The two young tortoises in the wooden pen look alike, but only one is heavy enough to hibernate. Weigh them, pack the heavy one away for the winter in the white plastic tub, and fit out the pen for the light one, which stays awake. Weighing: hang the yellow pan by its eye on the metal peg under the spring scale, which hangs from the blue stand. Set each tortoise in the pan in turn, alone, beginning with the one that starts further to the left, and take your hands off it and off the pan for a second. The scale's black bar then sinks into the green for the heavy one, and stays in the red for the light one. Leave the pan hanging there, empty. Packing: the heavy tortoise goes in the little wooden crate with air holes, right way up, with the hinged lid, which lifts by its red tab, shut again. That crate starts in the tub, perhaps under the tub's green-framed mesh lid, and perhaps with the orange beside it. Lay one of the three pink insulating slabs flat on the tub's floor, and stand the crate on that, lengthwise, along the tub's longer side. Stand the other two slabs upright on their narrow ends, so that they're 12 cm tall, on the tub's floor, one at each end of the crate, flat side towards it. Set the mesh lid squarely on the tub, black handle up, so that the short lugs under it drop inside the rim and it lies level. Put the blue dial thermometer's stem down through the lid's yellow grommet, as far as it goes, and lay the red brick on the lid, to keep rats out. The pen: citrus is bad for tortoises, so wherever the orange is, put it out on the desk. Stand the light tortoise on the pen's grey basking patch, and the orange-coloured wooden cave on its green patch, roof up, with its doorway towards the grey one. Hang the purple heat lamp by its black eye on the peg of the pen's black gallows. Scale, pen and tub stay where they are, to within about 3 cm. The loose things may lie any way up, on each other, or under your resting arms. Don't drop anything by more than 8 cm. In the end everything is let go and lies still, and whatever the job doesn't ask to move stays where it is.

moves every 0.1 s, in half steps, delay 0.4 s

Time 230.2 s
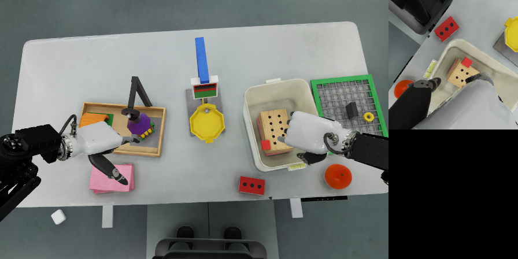C573 R556684291486599502435489575039e616601231 L450684281535587466516530594092e383617227

hold
L492512501502500502500e500502498
L469542506507496513500e496506494
L442576504512494525500e495510486
L422596498518494531500e492514479
L419600490522498534500e490514473
L425592478524502532500e492512471
L442574470522504524500e492508471
L459556465519506517500e494506473
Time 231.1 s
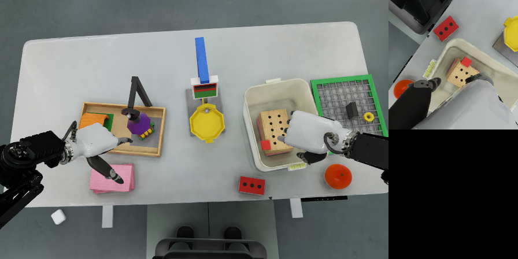C573 R556684291486599502435489575039e616600231 L440697284522595477510521597092e382618225

L474538468515506511500e496504478
L490522475508504507500e497502486
L495510484e498500494
L498504494
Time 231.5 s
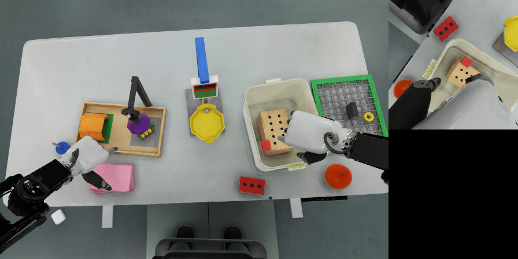C573 R556684291486599503435489575039e616600231 L427711281503600495510504599092e381620221

hold
hold
hold
L500516498
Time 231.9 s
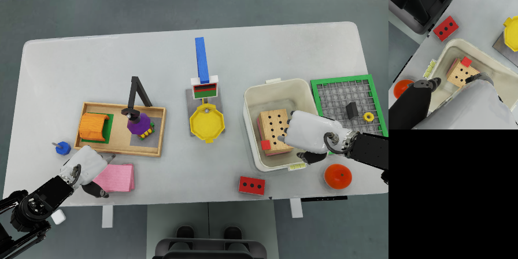C573 R556684291486599503435489575039e616600231 L426714278500600499512501599092e380621219

L502526498
L504528494
L504522496
L502520498
L502518498
L502516498
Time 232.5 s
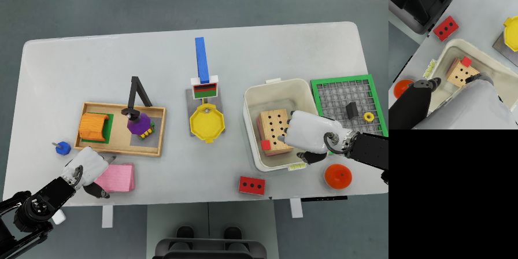C573 R556684291486599503435489575039e616600231 L426718277500600499512501599092e380623220

L502516498
L502516500
L500510498
L500504498500498498464
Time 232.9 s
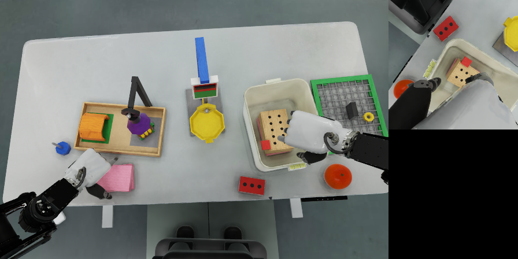C573 R556684291486599503435489575039e616600231 L426721277500600499512501599092e380625221

L500502500500498500464
L498502500500500500485
L498502498500500500487
L498502498500500500487
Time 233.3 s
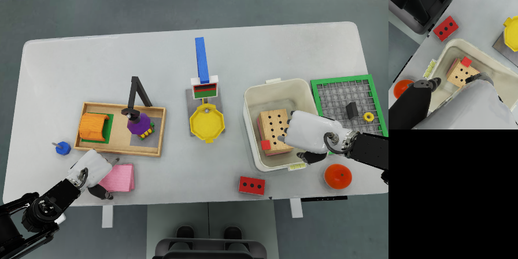C573 R556684291486599503435489575039e616600231 L427723277500600499512501599074e381627222

L498502498498500502487
hold
hold
hold
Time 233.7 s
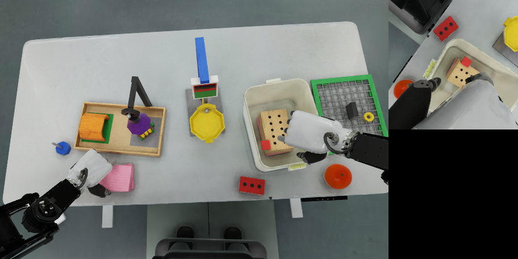C573 R556684291486599503435489575039e616600231 L427723277501600499512500599073e381627221

hold
hold
hold
hold
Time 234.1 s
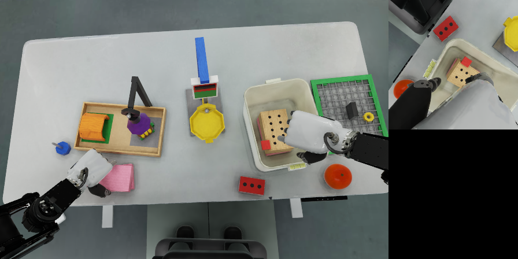C573 R556684291486599503435489575039e616600231 L427723277500600499512501599073e381626221

hold
L502480498498500496490
L504460496499502492490
L524442506499506482490
L540440507498510476490
L527462510499506484490
L507484509
L502496504
L502496506
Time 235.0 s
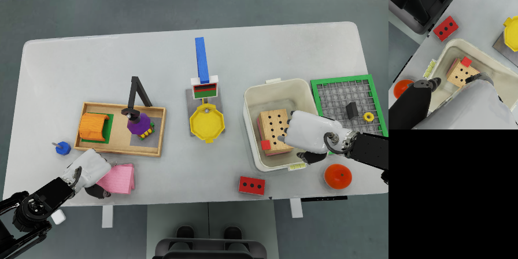C573 R556684291486599503435489575039e616600231 L431714276512599495516503599073e380622219

L502496504
L502496504
L502496504
L502496502
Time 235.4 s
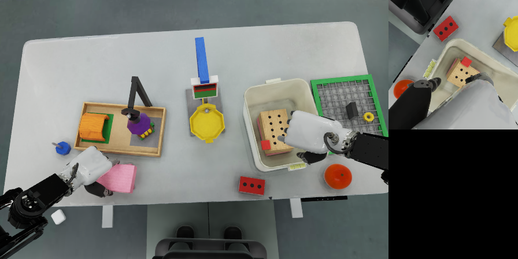C573 R556684291486599503435489575039e616600231 L432713277513599494516503599073e380621218

hold
hold
hold
L516500503500502494490e502506506
L559500512497508480490e504524524
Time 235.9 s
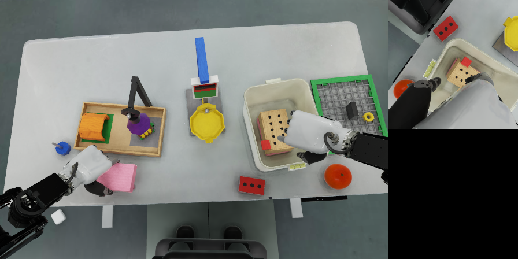C573 R556684291486599503435489575039e616600231 L432712277514599495516503599073e380622219

L617494521491518461490e512544551
L666478526490528447490e524558576
L695454527491534439490e537562591
L705432517493540437490e553560598
L694414508496540440490e563550595
L667412496498538448490e566538583
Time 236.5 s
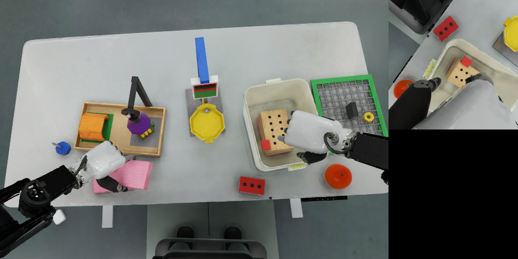C573 R556684291486599503435489575039e616600231 L453710281537592488527502596073e383628227

L627426491499532462490e559526567
L579454492500520476490e541514541
L533482494501508490490e519506517
L506500496
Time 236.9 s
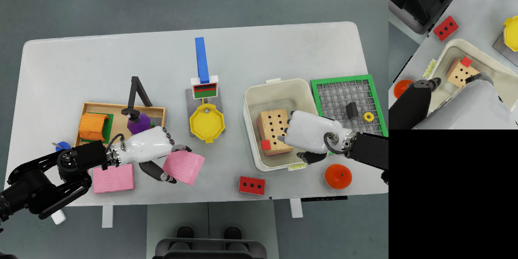C573 R556684291486599503435489575039e616600231 L490694283566569470550489586073e392637243

hold
hold
hold
hold
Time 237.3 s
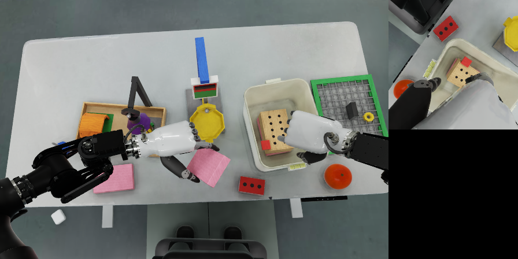C573 R556684291486599503435489575039e616601231 L500688282570561464556483581073e398639250

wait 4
R486494497502498504500e502502498
R447480488505490514500e504510500
R402460475510480529500e506518504
R375446457511474539500e506524506
R368430442511470543500e508530507
R377420431511470543500e508532505
R399422428509474541500e508528503
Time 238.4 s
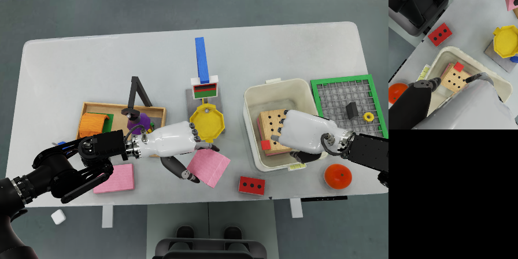C573 R545679290475597507431477569039e616602232 L500688282570562464556483581073e398639250

R426434438508480533500e506524500
R459460461504488520500e504516500
R485490481499494508500e502508500
R496500494
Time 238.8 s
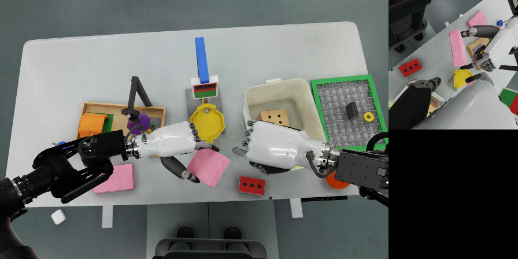C573 R520660279445583508431449550039e618607232 L500688282570562464556483581073e398639250

hold
hold
hold
R500518500e500510506
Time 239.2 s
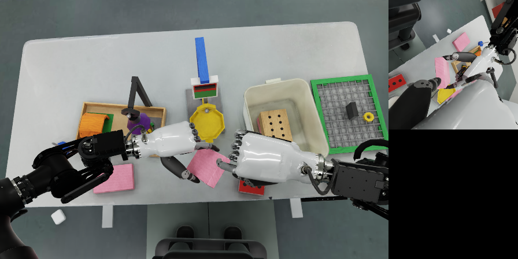C573 R515655274437578507433442546039e618610233 L500688282570562464556483581073e398639250

R500552502e499532516
R500578500e499550520
R501572492e499546516
R499538492e500526506
R498510498
hold
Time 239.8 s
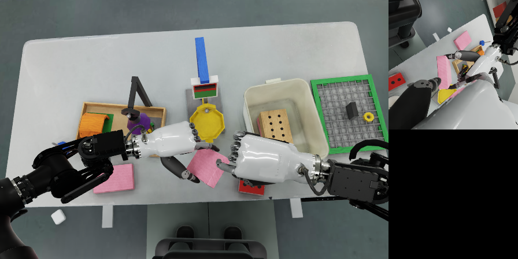C573 R515663275437578508432441544039e618613234 L500688282570562464556483581073e398639250

hold
hold
hold
R496508500
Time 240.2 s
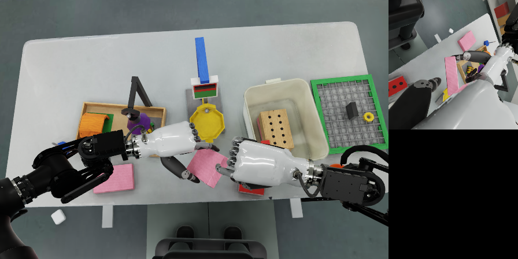C573 R515667274437577506433442545039e618618236 L500688282570562464556483581073e398639250

R492512501
R490514499
R492512499
R492512499
R492510501
R492510499
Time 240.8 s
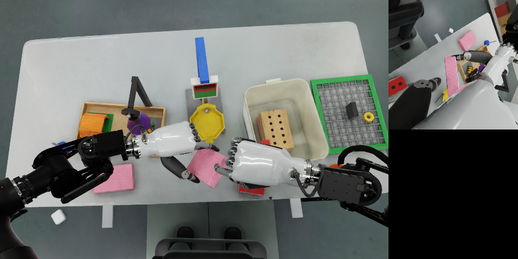C573 R513669274437577506433441545039e617619237 L500688282570562464556483581073e398639250

R494508500
R498506500
R498506500
R496508500
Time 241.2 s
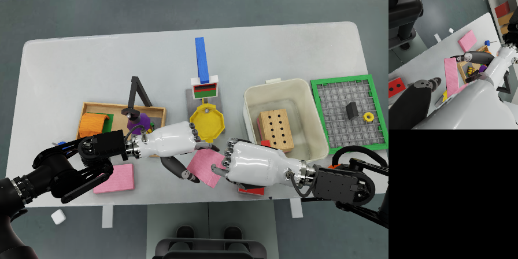C573 R512671274437577506433442545039e617621239 L500688282570562464556483581073e398639250

R494508500e498516502
R494510502e498518502
R494514498
R494510498
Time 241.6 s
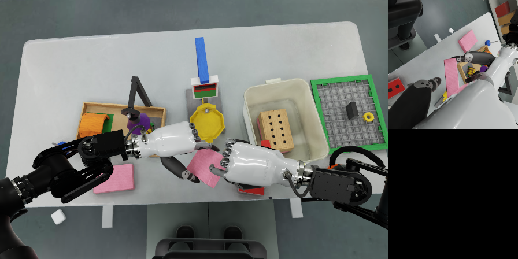C573 R511672274437577506433442545039e616622240 L500688282570562464556483581073e398639250

R494506500
R494508502
R496506502500500500470
R498502500500500500470
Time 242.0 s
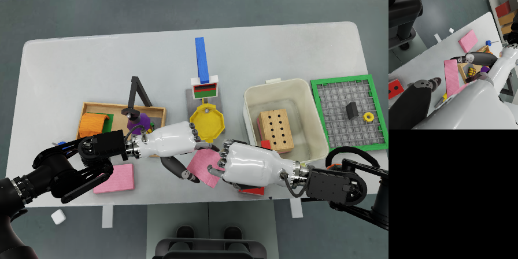C573 R510674274437577506433442545039e616624240 L500688282570562464556483581073e398639250

R500500500500500500489
R500498500500500500491
R500498500500500500491
R500500500500500500491
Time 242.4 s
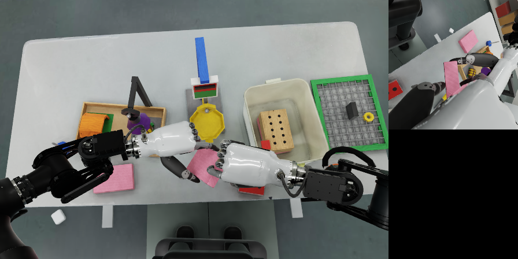C573 R509675274437578506432442545021e615625241 L500688282570562465556483581073e398639250

hold
hold
hold
hold
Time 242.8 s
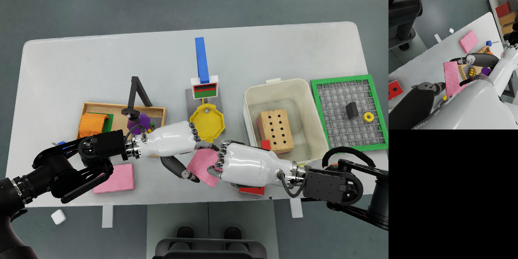C573 R509675274437578506432442545021e615625241 L500688282570562464556483581073e398639250

L500500498500502500524
L500500498500502500524
L500500500500500500515
L500500506
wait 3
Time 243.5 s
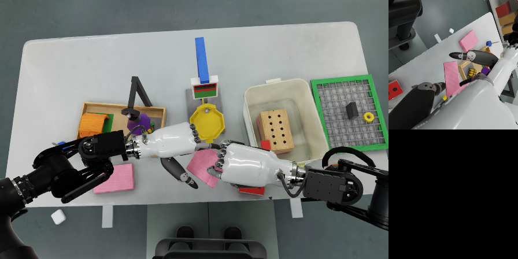C573 R509675274437578506432442545021e615625241 L500688281570562463557483581090e398639250

L479482512
L458464521
L442460526504492506500
L436466519503488510500
L432478503503486514500
L430488497505484516500
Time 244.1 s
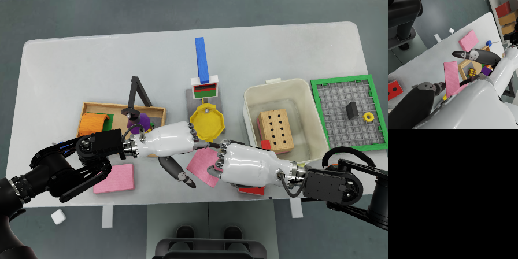C573 R509675274437578506432442545021e615625241 L496685283570561463557484581090e396637248

L428492495505484516500
L426492496505484514500
L432492497505484514500
L442494496503486512500
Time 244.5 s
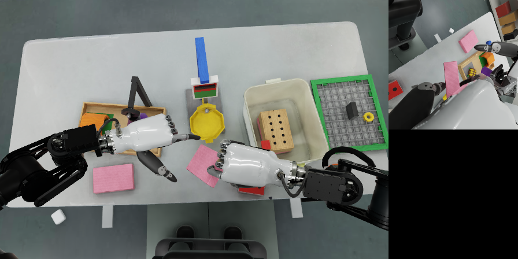C573 R509675274437578506432442545021e615625241 L483680284567568471550487585090e389629241

L454494497503490510500
L472498498502494506500
L478498498502496506500
L478498496502496506500
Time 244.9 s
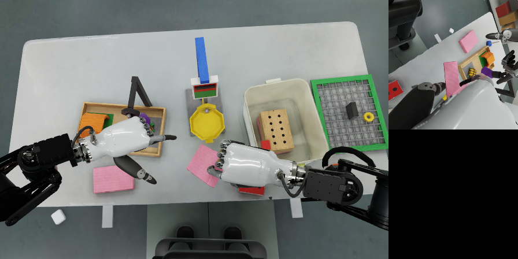C573 R509675274437578506432442545021e615625241 L471679283563575480542489590090e384622231

L478498498502494506500
L480498499502494504500
L482498497
L484500497502498504500
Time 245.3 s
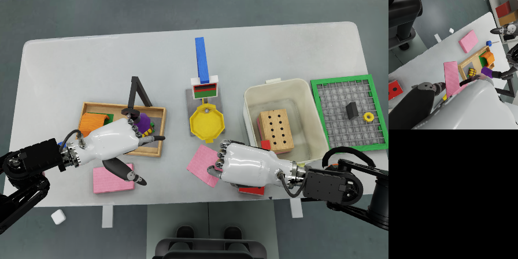C573 R509675274437578506432442545021e615625241 L465678283560578483540489591090e382619226

L484500497502496504500
L484500497500496504500
L490500499
hold
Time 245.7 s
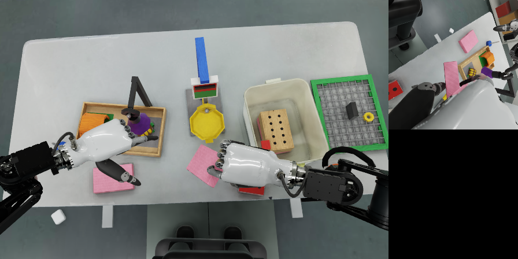C573 R509675274437578506432442545021e615625241 L462678282559580485537489592090e382617223

hold
hold
R510506497500502500490
R519512493
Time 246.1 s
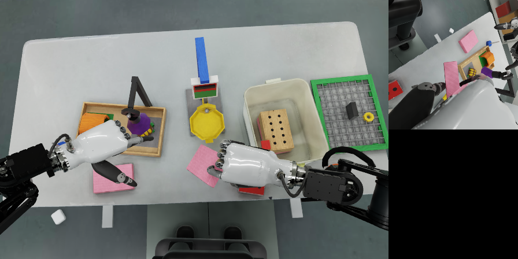C573 R509675274437578506432442545021e615625241 L460678282558581486536490593090e381616222

R525516492498504500490
R518512495
R514486497498504498490
R514458499498504498490
R510428501
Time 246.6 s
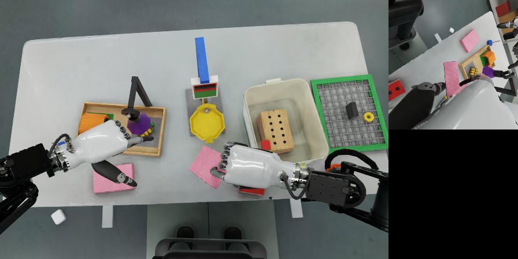C573 R512676273437577507433442546021e616624239 L460678282558581486536490593090e381616222

R506414502
R502444502
R502482502
hold
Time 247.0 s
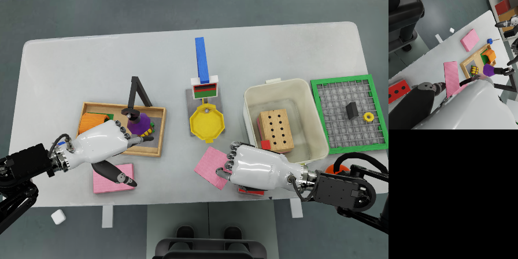C573 R514670273438578506434443550021e618621236 L460678282558581486536490593091e381616222

hold
hold
R503502508500502498490e500500500
R512508533500510494490e498502504
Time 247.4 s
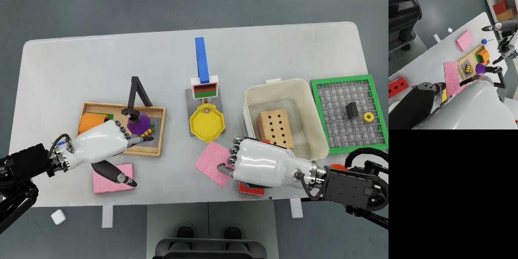C573 R514663273438578507434443549021e619617233 L460678282558581486536490593091e381616222

R523514568499518488490e495506510
R535516599497526484490e493510518
R545514618495534482490e490514521
R557510627491540481490e488516525
R565506625485544485490e486516527
R571500620481546489490e484518529
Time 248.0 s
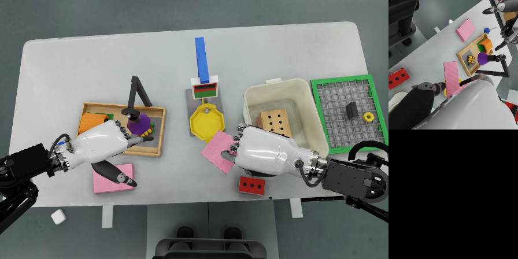C573 R519665286446583514436448557021e618618235 L460678282558581486536490593091e381616222

R572494606476546494490e482520529
R570494585472544500490e482520527
R563498563468540504490e482518527
R551498542465536507490e482518525
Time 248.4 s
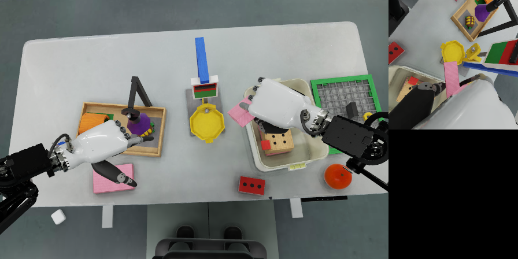C573 R533665312462590521452461579021e616621240 L460678282558581486536490593091e381616222

R538498527467530510490e482516521
R527502514473522510490e487514517
R518502505479516508490e489512511
R510504501485508507490e493508508
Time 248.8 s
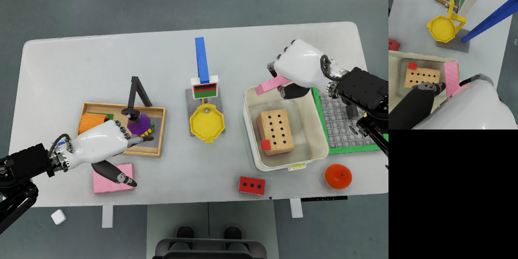C573 R547663326466593512480480596021e613624245 L460678282558581486536490593091e381616222

R502504500494504504490e496504504
hold
hold
hold
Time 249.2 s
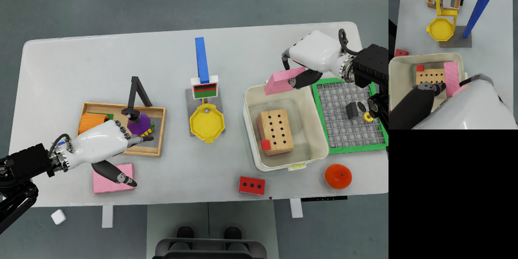C573 R551663328461592502492494600021e611626247 L460678282558581486536490593091e381616222

hold
R498512500
R498524500
R496532500
